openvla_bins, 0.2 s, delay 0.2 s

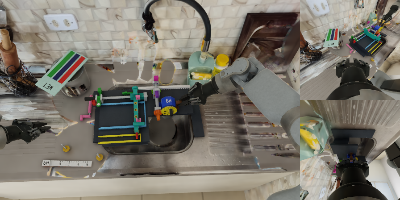R 121 13 956, -70 38 60, 6 88 -48, 14. L -377 94 851, 37 -7 93, 80 53 -29, 21. Camera 952, 0 -48 -88

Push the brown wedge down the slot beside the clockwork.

128 129 131 128 128 128 0 128 128 128 128 128 128 52
